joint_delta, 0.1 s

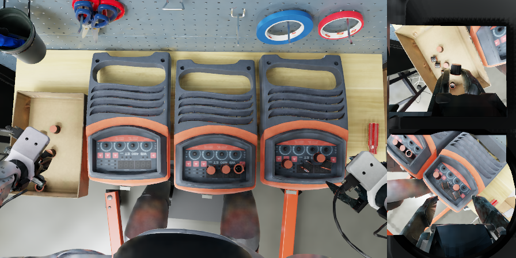R joints -8 -110 68 -5 62 -27 20, 142 -298 158, 36 39 -85, 73 -69 -1, 69. L joints 18 91 -20 4 -61 13 -18, 152 354 119, 28 -5 -96, -47 -88 -9, 21. Camera 153 0 855, 10 2 -99, 3 -100 -2

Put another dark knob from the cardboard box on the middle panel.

R500500500500500500500501 L580559539380449457577495
